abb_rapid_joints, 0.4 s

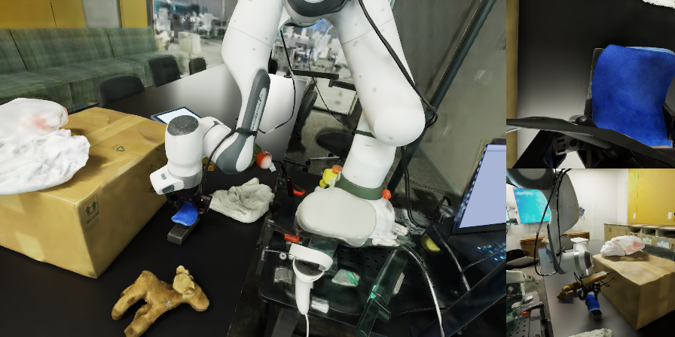R joints -2 37 15 -129 -57 157 -31, 466 119 82, 6 -19 -98, -99 -11 -4, 62. Camera 185 661 647, 16 -84 -52, -95 -28 16
MoveAbsJ [-1.8,36.9,15.0,-129.1,-57.2,156.9,-31.5], vmax, fine, tool0;
g_MoveTo 61.7;

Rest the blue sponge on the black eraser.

MoveAbsJ [0.8,40.2,12.7,-125.7,-59.7,157.6,-27.6], vmax, fine, tool0;
g_MoveTo 22.2;
